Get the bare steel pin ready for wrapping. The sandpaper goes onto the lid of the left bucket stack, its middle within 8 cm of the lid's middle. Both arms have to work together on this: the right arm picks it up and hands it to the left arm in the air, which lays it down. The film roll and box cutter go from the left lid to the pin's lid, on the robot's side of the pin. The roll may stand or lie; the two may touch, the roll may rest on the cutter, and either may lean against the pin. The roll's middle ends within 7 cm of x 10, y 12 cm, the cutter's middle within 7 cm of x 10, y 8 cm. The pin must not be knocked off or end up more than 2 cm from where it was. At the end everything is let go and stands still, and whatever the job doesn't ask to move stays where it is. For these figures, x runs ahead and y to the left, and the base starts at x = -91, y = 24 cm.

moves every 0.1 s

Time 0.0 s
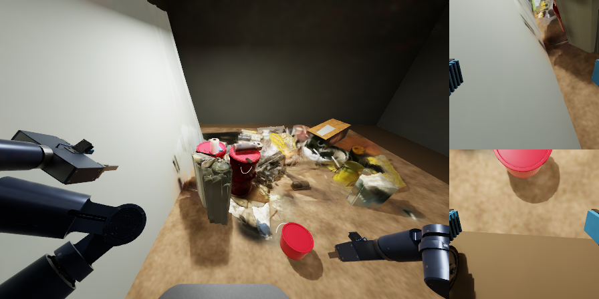C533 R605650308499595531600500503091e638630256 L399574349499561579585543468092e446576294 E500532

R500493500e500493500 L500493500e500493500 B500500502
R498487498e499486500 L498484500e499485501
R499484499e498482495 L498482500e499483500
R499483499e498481495 L498481500e500481500
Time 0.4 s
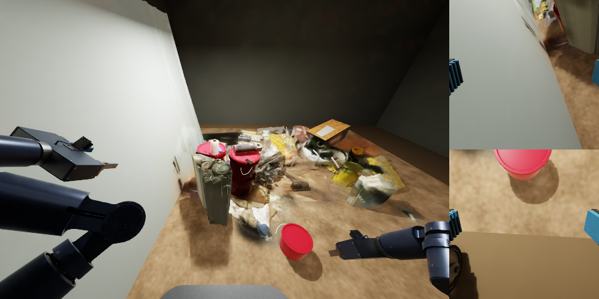C533 R606648308499595531600500502091e638629258 L399572349499561579584543468092e446574294 E500532

R499484499e496481490 L497481500e499482500
R498483498e497479491 L498480500e499481500
R498483498e498480494 L498481500e499482500
R499484499e496481489 L498482500e499483499
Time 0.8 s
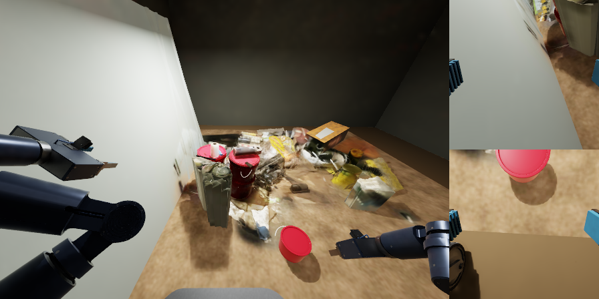C533 R606648308499595531600500502091e639629258 L399572349499561579584543468092e446574294 E500532

R499483498e496479489 L498481500e499481499
R498483498e497480492 L498480500e499481500
R498483498e498481496 L497480500e499481500
R499484499e497481491 L497482499e499483500
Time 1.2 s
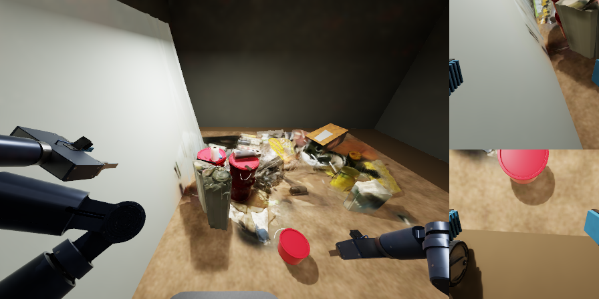C533 R606648308499595531600500502091e638629258 L399572349499561579585543468092e446575294 E500532

R499483498e497480492 L498481499e499482500
R499483498e498480495 L498480500e499481500
R498484499e497480491 L498481500e499483500
R498483499e497479491 L498481500e499482499
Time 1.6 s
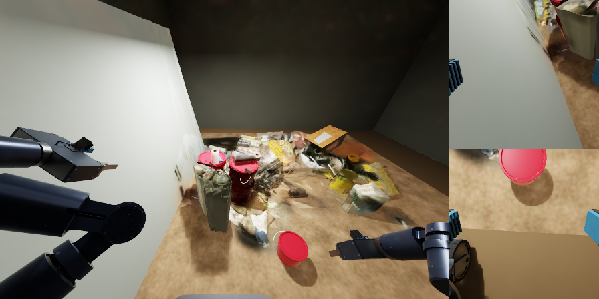C533 R606648308499595531600500502091e638629257 L399572349499561579584543468092e446575294 E500532

R498483498e497481494 L498481500e500481500
R499487499e496484489 L498484500e499485499
R499493498e496489489 L497490500e499491500
R499499499e496495487 L498497500e499498500
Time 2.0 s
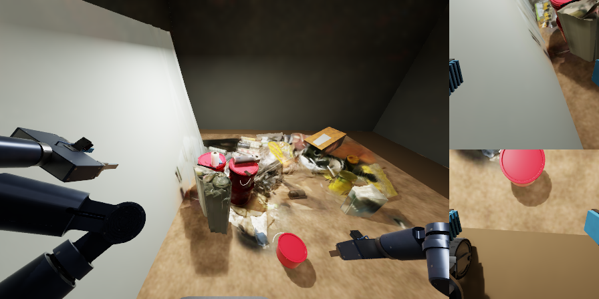C533 R606649308499595531600500503091e638629257 L399573349499561579584543468092e446575294 E500532

R498499498e498496494 L498497500e499498500
R498500498e498498497 L498498500e499499500
R498500498e498499497 L498498500e499499500
R499500499 L497498500
R499500499 L498499500
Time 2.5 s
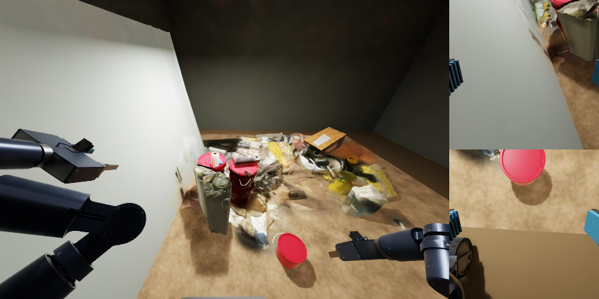C533 R606650308499595531600500503091e638630256 L399574349499561579584543468092e446576294 E501533

hold
hold
E590551
E590551
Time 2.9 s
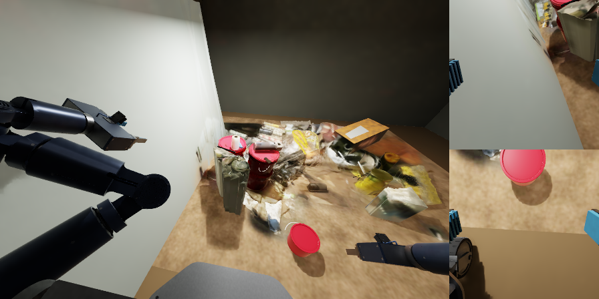C541 R620647281506595531598500480091e640627223 L428571367517561577575543450092e461573303 E510539

E544518
E508501
hold
hold
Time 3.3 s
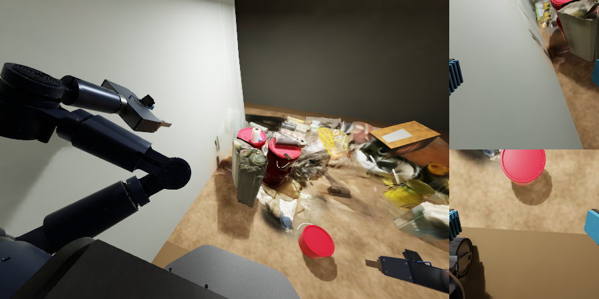C543 R624646269509595530596500471091e639626211 L440570372524561575570543443092e468573304 E518542

R497500505499503501478 L517499498
R494501510499506502478 L533500496
R491501516498509503494e504491517 L548506491502507502500e509528477
R494501510499506502500e508490511 L532505493502507502500e499525494
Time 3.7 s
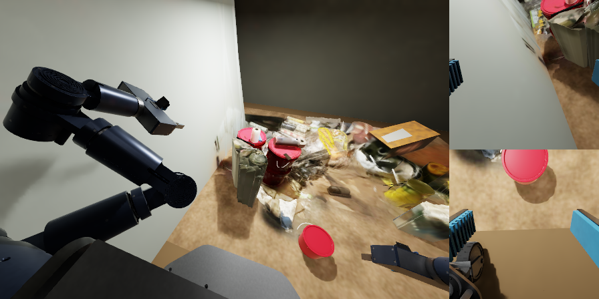C543 R621647274508596527593503462071e638625216 L454571370527560575567545441092e472580297 E518542

R500499502e503497502 L507503498e494512506
R495501508498505501500 L526505494502505502500
R488502520497512503500 L549515486506515505460
R485502525497514504500e496490528 L554522480508523507460e498540473
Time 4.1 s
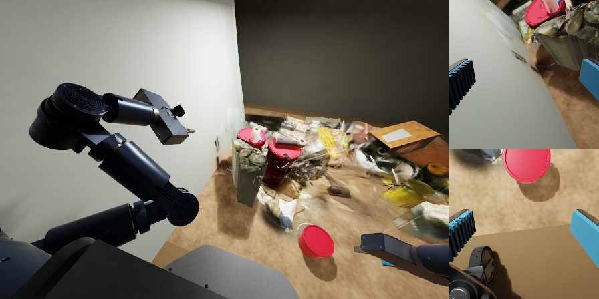C543 R619647278508597524589504454070e636624222 L466574366533558575558550436074e472587292 E518542

R484502525497514505500e501486526 L550525479508524507460e491541480
R486502525497514504500 L546526480508524508478
R485502525497514504500 L546526479508525508493
R484501525497514505500 L547525478509525507500e485534482
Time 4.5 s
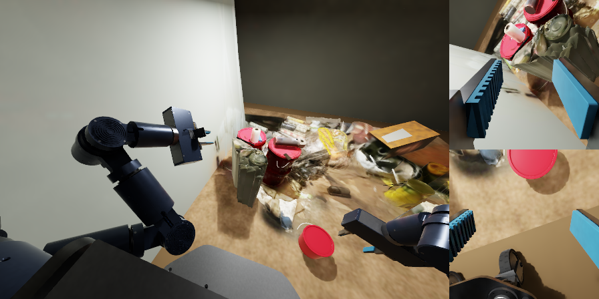C543 R611649290505598517573507432070e633620234 L490585356556552564521566428035e468604281 E518542

R484502525497514505500e496486522 L546526479508524507500e480535490
R484502525497514504500e499484521 L545527480508524508500
R486502525497514504500 L546525479509525507500
R484502525498515505500 L545525479509524507500e480523501
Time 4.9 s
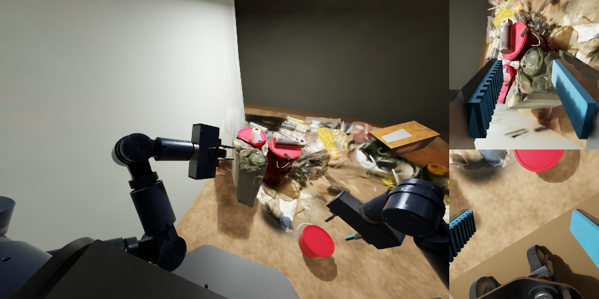C543 R605651301502599511555509417070e629615244 L510596346572552546486576437034e462615276 E518542

R484502525497515504500 L545525479508524507500e477521510
R484502525497514504500e488487520 L544526479509525508500
R484501526497514505500e488486519 L545524479509524508500
R485501525497514505500 L545524479508524507500e490504516
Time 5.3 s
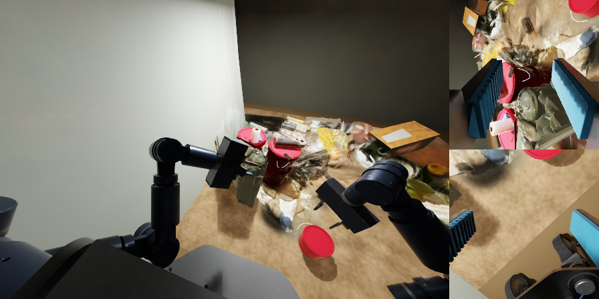C543 R599652312497600507534507406070e622610252 L530608336579556524457580458034e456620280 E518542

R484502524497514504500 L545523480508524507500e490501522
R485502524497514504500 L544524481509524508500
R487501521498512504500 L543522480509524507500
R489501517498509503500 L542521481508523506500
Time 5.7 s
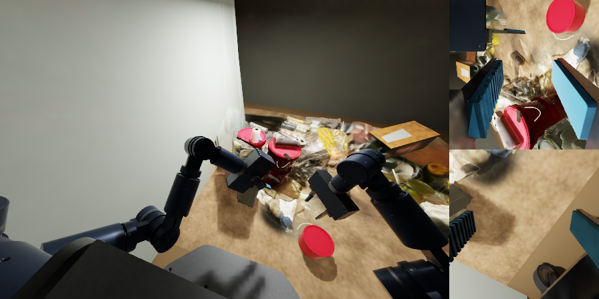C543 R593653320492600504516505401070e617606259 L547618328578562505439578485034e455619287 E518542

R492501513499507502500 L532515486506517505500
R494500510499506502500 L522509490505511504500e503488516
R497500505 L511504495503506501500e499495511
Re494502501 L502500500
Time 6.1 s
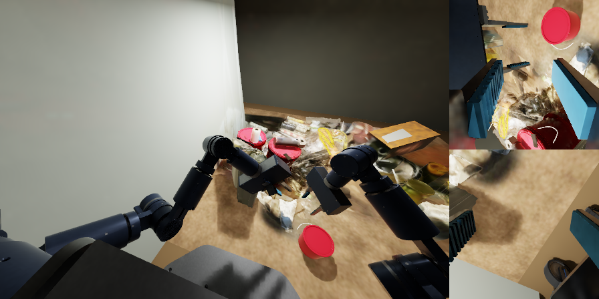C543 R591653325490599503507504400070e614604261 L557623323575566495434575504034e457614292 E518542

Re495503500
hold
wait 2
B504498502
B509496504
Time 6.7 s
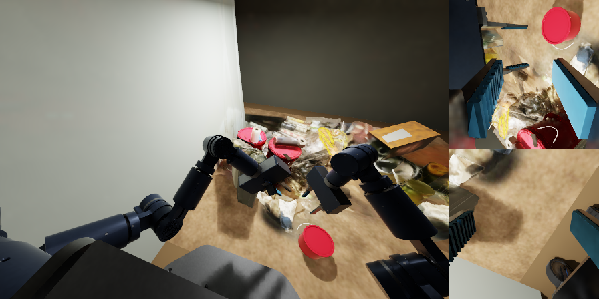C543 R591653325490599504507505400070e613604262 L557623323575566495434575504034e457614293 E518542

B514494505
B517492506
B518492507
B519491507
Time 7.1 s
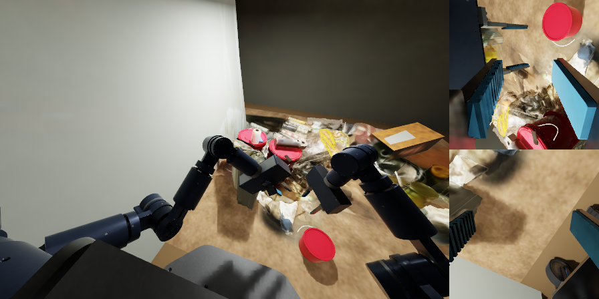C543 R591653325490599504507505400070e613604262 L557623323575566495434575504034e457614293 E518542

B519491507
B519491507
B519491507
B518491507
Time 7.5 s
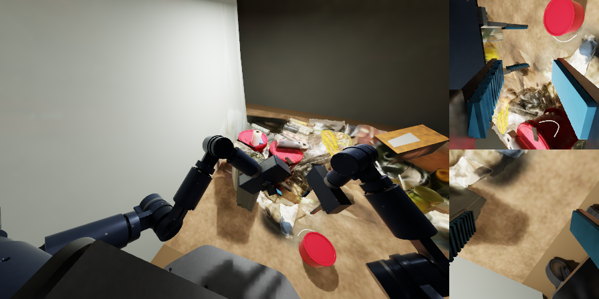C543 R591653325490599504507505400070e612604262 L557623323575566495434575504034e457614292 E518542

B518491507
B518492507
B519492506
B519492506
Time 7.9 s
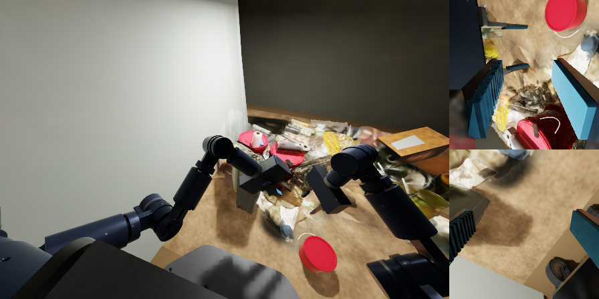C543 R591653325490599504507505400070e612604262 L557623323575566495434575504034e457614292 E518542

B519491507
B519491507
B518491507
B518491507
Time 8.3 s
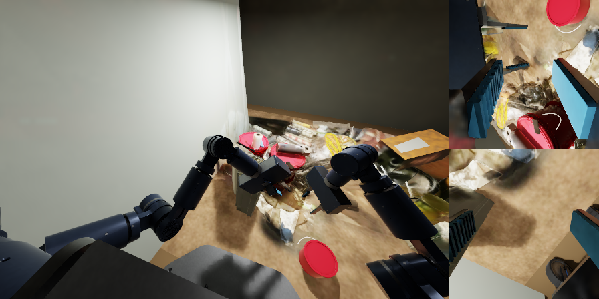C543 R591653325490599504507505400070e612604262 L557623323575566495434575504034e457614292 E518542

B518491507
B519491507
B519491507
B519491507
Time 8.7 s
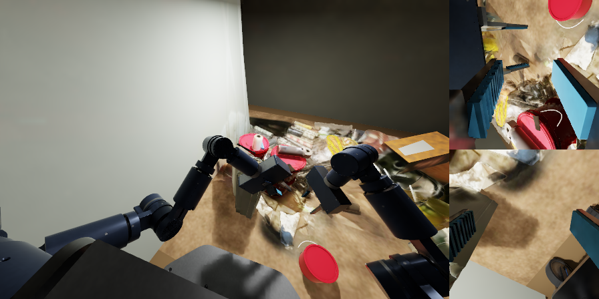C543 R591653325490599504507505400070e612604262 L557623323575566495434575504034e457614292 E518542

B519491506
B519491506
B518492507
B518492507
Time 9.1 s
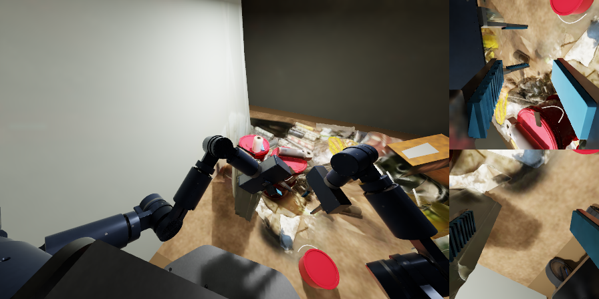C543 R591653325490599504507505400070e613604262 L557623323575566495434575504034e457614292 E518542

B518492507
B518491507
B519491507
B519491507
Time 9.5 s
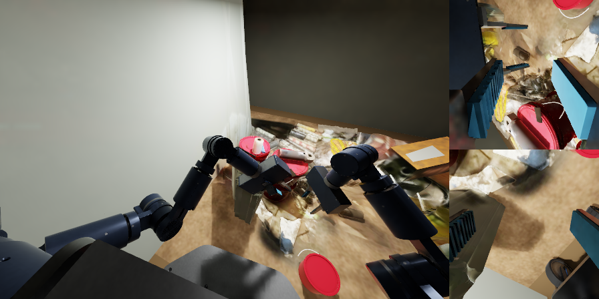C543 R591653325490599504507505400070e612604262 L557623323575566495434575504034e457614292 E518542

B519491507
B519491507
B518491507
B518491506
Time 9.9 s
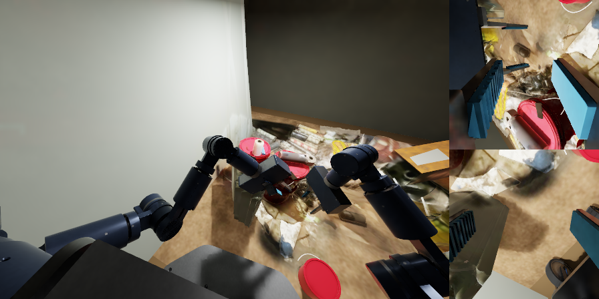C543 R591653325490599504507505400070e612604262 L557623323575566495434575504034e457614292 E518542

B518491506
B519491507
B519491507
B519491507
